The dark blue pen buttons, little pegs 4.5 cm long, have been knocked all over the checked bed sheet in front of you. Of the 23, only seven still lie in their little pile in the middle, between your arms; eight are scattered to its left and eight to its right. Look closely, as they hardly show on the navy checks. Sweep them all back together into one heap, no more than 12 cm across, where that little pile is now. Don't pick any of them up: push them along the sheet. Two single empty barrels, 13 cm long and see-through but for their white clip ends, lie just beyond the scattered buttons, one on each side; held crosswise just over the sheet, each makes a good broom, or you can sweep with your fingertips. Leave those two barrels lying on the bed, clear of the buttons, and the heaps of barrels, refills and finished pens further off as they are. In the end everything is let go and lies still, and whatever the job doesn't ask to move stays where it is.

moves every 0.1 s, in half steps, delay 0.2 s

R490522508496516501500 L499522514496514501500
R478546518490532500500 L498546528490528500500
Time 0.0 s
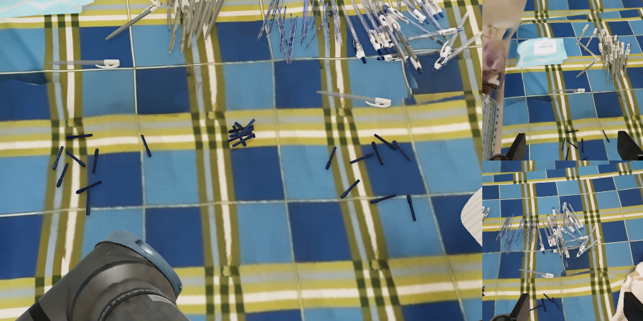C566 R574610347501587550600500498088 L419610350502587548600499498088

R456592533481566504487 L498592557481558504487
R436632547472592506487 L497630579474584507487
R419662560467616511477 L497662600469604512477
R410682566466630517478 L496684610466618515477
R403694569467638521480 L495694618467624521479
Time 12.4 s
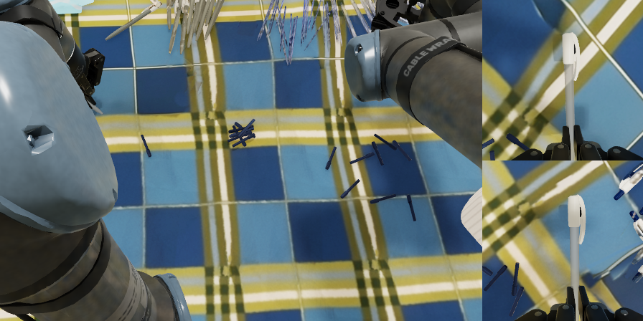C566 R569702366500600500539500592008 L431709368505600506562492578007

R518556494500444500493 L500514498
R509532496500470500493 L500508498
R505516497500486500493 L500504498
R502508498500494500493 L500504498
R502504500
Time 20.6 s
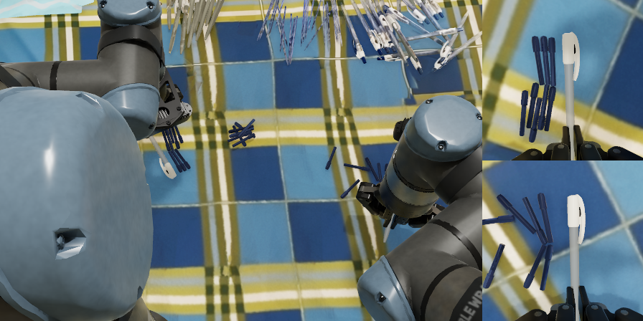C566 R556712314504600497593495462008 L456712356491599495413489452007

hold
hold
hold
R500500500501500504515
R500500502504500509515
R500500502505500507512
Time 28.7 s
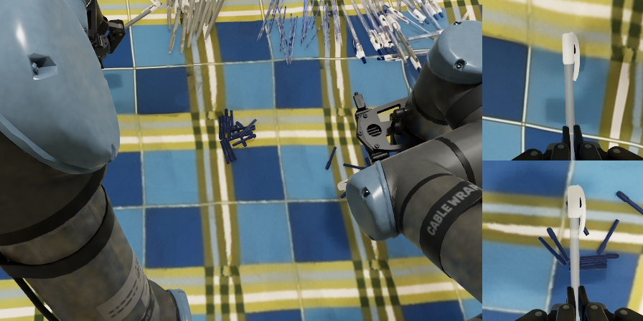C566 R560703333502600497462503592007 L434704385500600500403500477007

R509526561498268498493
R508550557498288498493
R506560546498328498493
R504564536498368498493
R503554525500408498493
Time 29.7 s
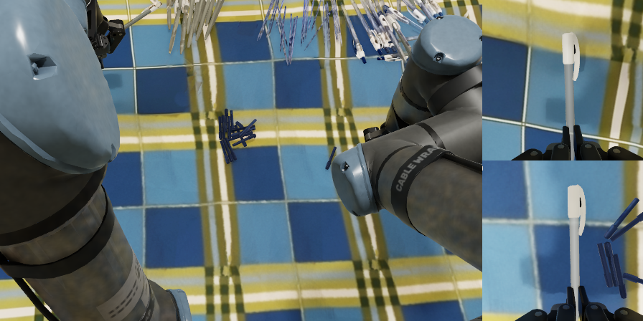C566 R561711343505600501400505491007 L434704385500600500403500477007

hold
hold
hold
hold
hold
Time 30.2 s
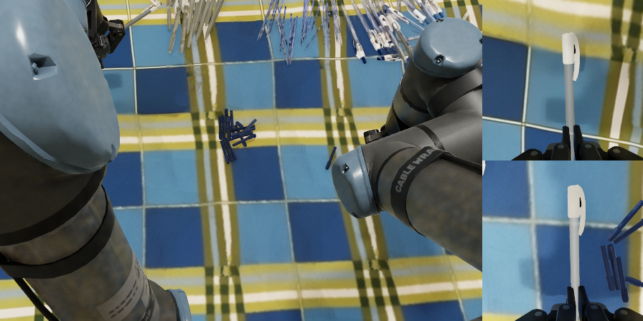C566 R561712343505600501401505490007 L434704385500600500403500477007

hold
R489500502500528502493
R478500499499556504493
R461500502500586502493
R448500505500606502493
R429500515500606502493
R413500524500602500493
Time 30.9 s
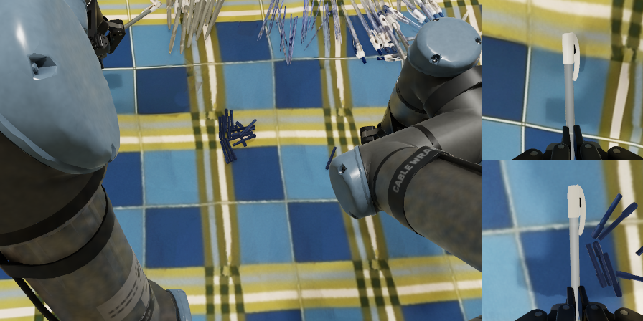C566 R558712343504600500401504515007 L434704385500600500403500477007

R402500536500570500493
R394500544500542500493
R395500551500516500493
R394500555500500500493
R395500557500490500493
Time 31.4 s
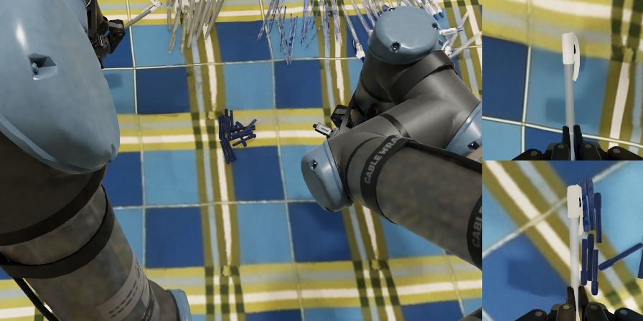C566 R545712347503600499415504552007 L434704385500600500403500477007

R397500557500484500493
R398500555500480500493
R398500555500478500493
R397500551500476500493
R395500549500476500493
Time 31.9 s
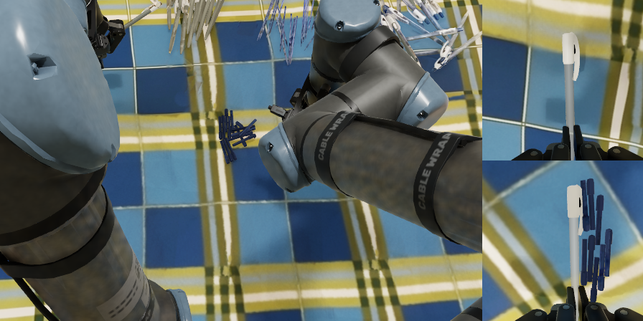C566 R530712355504600499412504547007 L434704385500600500403500477007

R396500545500476500493
R399500541500476500493
R421500532500478500493
R441500524500482500493
R481480510500490502493
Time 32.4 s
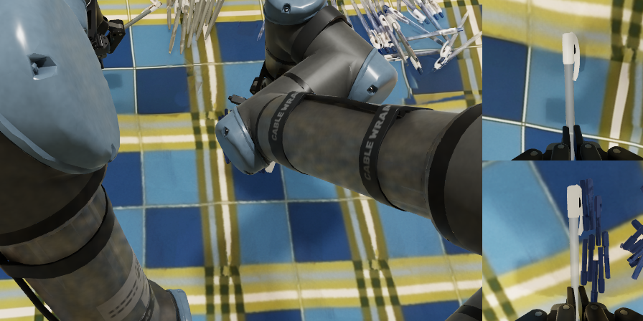C566 R514712362504600499407504536007 L434704385500600500403500477007

R512458501
R525438499501500506493
R529422500501500506493
R520436502501502506493
R514454503
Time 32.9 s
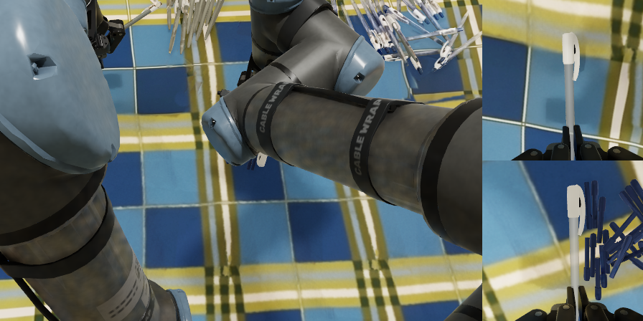C566 R513707363502600499405502532007 L434704385500600500403500477007

R507472504
R503484503
R502492502
R502496502
hold
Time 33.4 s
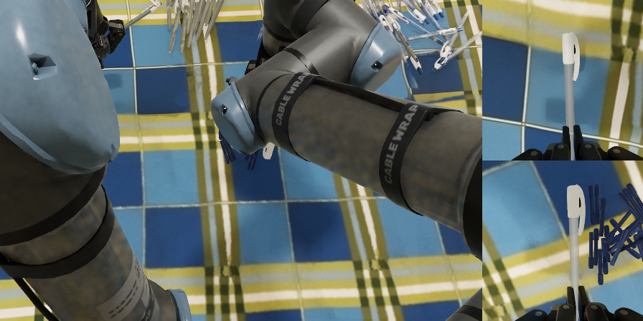C566 R515702363501600499405501532007 L434704385500600500403500477007

hold
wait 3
R483500484500476500493 L500524500
R468500470500454500493 L500548500
R439500442502410500493 L500558500
R416502418502374500493 L502560500
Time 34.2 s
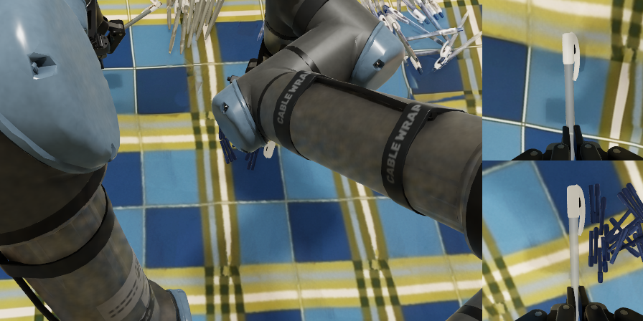C566 R514701363500600499404500528007 L434705385500600500403500477007

R399502400502348500493 L500544500498500500528
R387502389502330500493 L500530498498500500528
R383504382500322500493 L500516498498500500528
R379506379500318502493 L500508498500500500528
R401536400500350500493 L500486498500500500518
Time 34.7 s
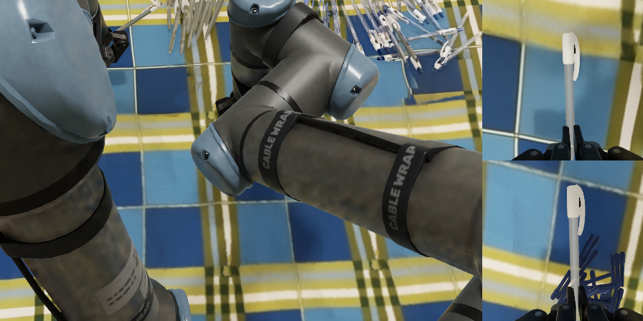C566 R500701350500600500409500458007 L434712385500600499403500477017

R423566422500384502493 L500466498
R452572448500426500493 L500430498
R474570468500456500493 L500398500
R488550481500476500493 L500394502
R496532491500488500493 L500400502
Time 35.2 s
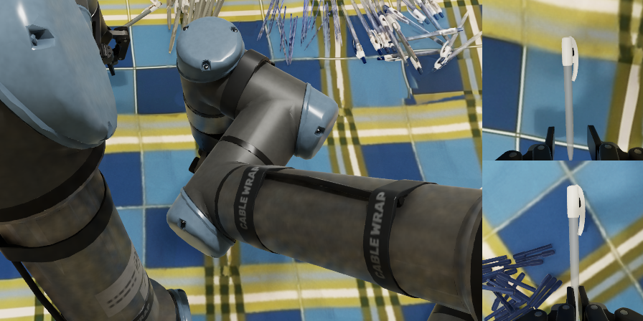C566 R487708338499600500453500412007 L434707385500600499403500477035

R499520496500494500493 L500428500
R500512498 L500454500
R500508520500478500493 L500474500
R498506545498462500493 L500486500
R493504558500432500493 L500492502
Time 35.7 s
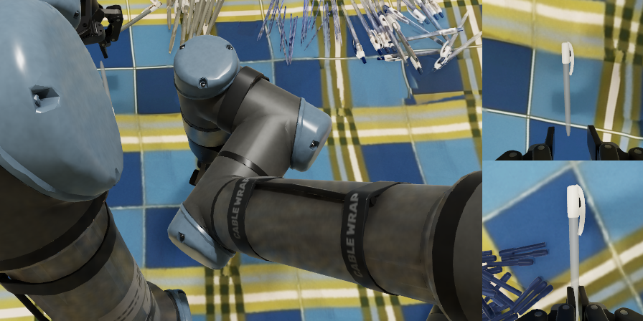C566 R487712337499600500459500409007 L434696385500600499403500477035

R486500564500410500493 L500494502
R491500523500390498493
R498500483500376498493
R516500454500372498493
R534500438500370500493
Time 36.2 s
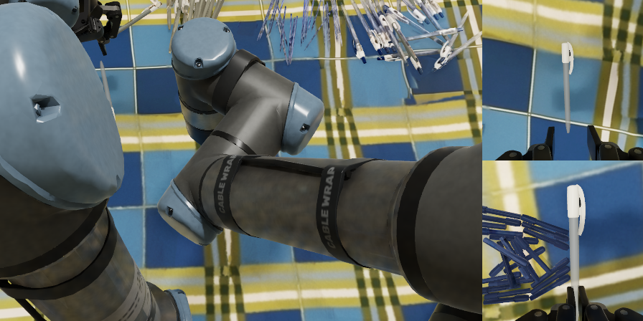C566 R485712343499600500500500400007 L434695385500600499403500477035

R559500445500372500493
R577500456500372500493
R591500477500374500493
R601500496500374500493
R599500514500374500493
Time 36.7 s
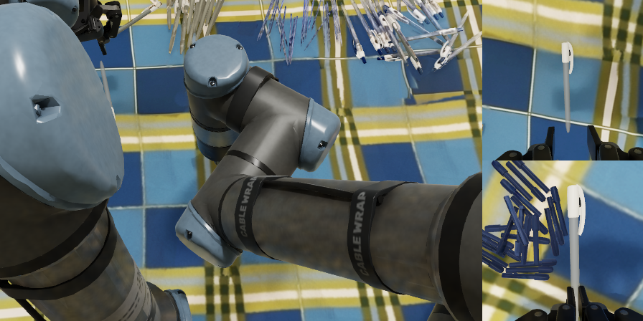C566 R493712336500600499563499422007 L434695385500600499403500477035

R593498524500374500493
R581498532500374500493
R570498538500374500493
R561500538500382498493
R553500536500390498493
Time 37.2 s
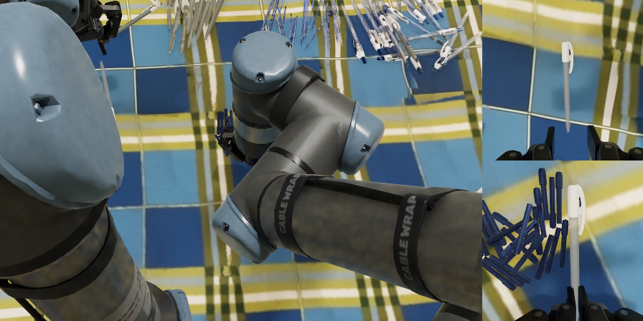C566 R506712339500600499597500477007 L434695385500600499403500477035

R543476528500424500493
R535454518500458500493
R526434510502480500493
R519422506
R512438503
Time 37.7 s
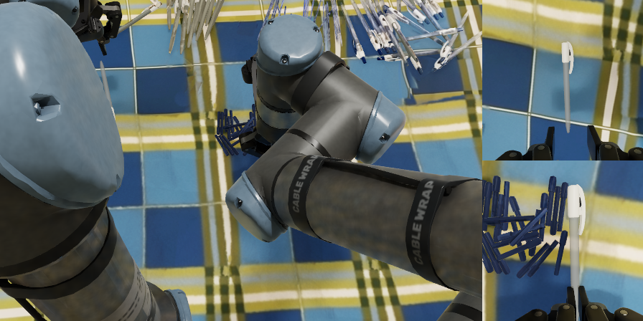C566 R513709343501600499598500520007 L434695385500600499403500477035

R508456502
R504474501
R502486500
R502492500
hold
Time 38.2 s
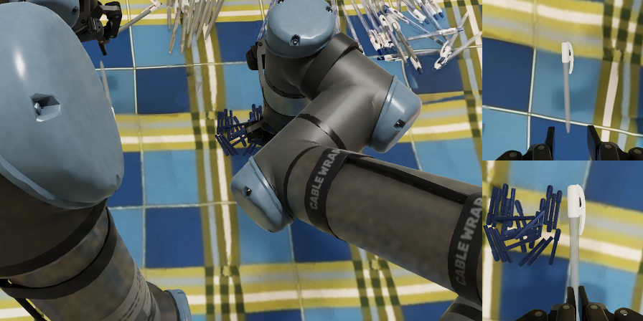C566 R515702343500600500598500521007 L434695385500600499403500477035

hold
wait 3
R518502510
R536502520
R578502544
R613502562
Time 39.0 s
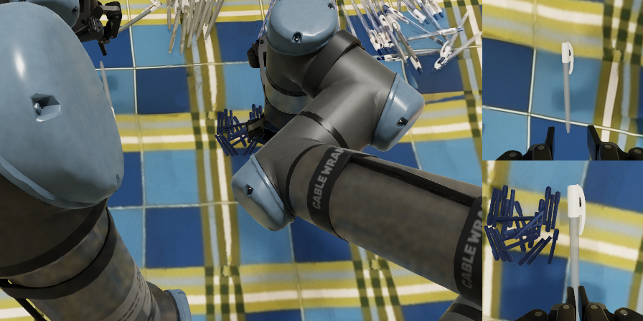C566 R516701344501600500598499521007 L434695385500600499403500477035

R641508578
R657512586
R630542570498502502493
R598568550
R559570529
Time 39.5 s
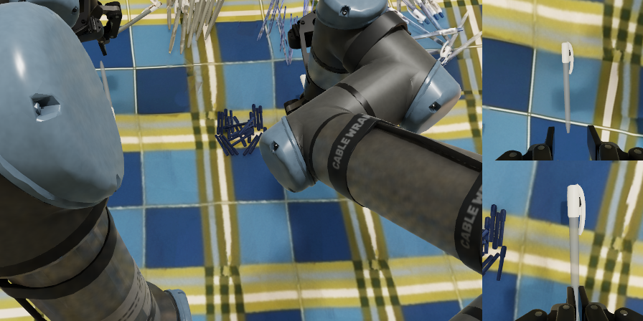C566 R534702354501600500598499521007 L434695385500600499403500477035

R531564515
R517546506
R508530500
R504518499
R502510498
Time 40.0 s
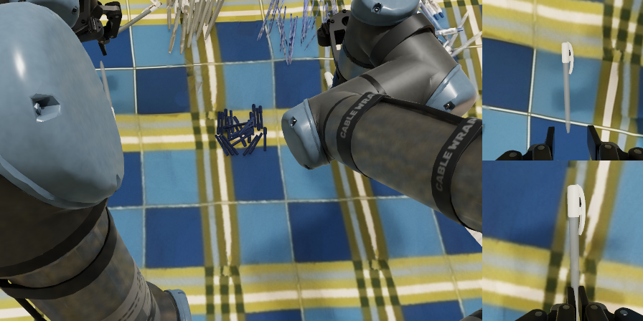C566 R541711358500600499598500520007 L434695385500600499403500477035

R500506498
R500504498
hold
hold
hold
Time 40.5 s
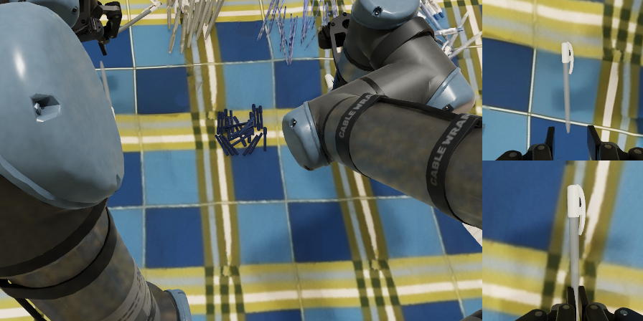C566 R542712358500600499598500520007 L434695385500600499403500477035

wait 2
R500498500500500500528
R500498500500500500528
R500498500500500500528
R500498502500500500528
R500480502500500500515
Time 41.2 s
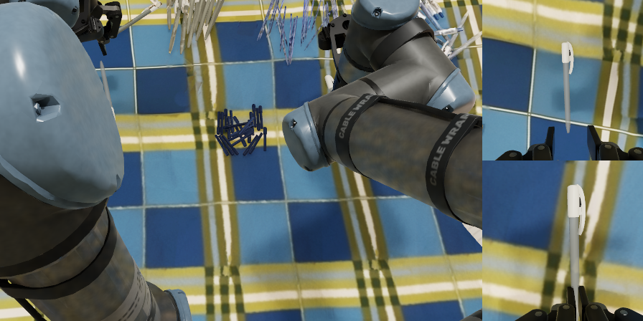C566 R542712358500600499598500520020 L434695385500600499403500477035

R500462502
R500426502
R500398502
R500396502
R500402502
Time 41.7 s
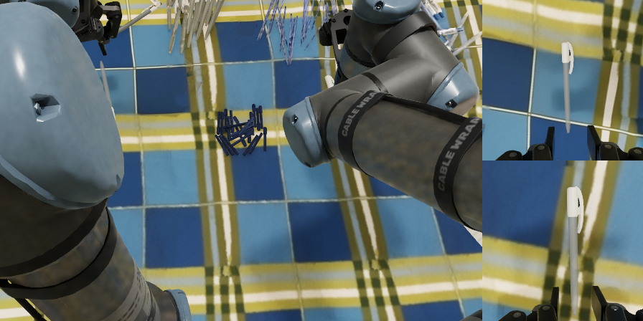C566 R542707358500600499598500520035 L434695385500600499403500477035

R500430502
R500456502
R500476502
R500488502
R498494502
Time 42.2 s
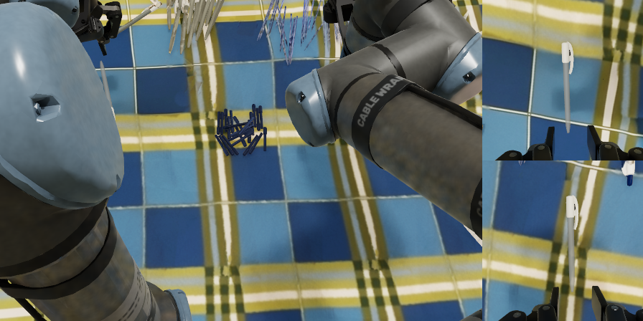C566 R542695358500600499598500520035 L434695385500600499403500477035

R498496502
hold
hold
hold
hold
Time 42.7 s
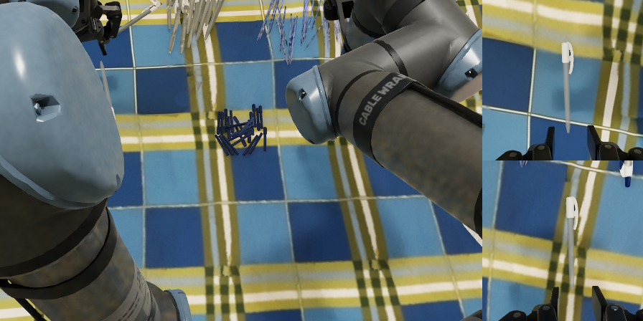C566 R542694358500600499598500520035 L434695385500600499403500477035

hold
hold
hold
hold
hold
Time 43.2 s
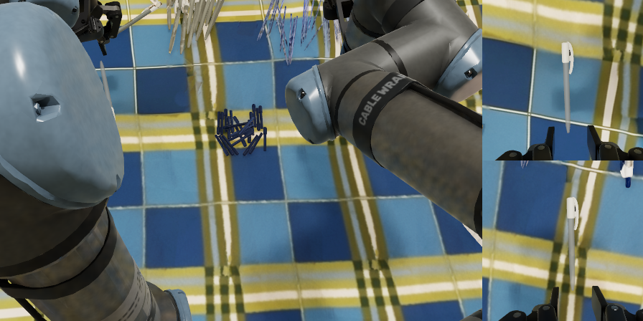C566 R541694358500600499598500520035 L434695385500600499403500477035

hold
hold
hold
hold
hold
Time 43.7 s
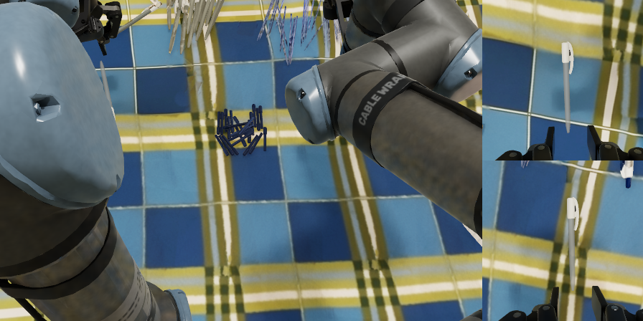C566 R541694358500600499598500520035 L434695385500600499403500477035

done
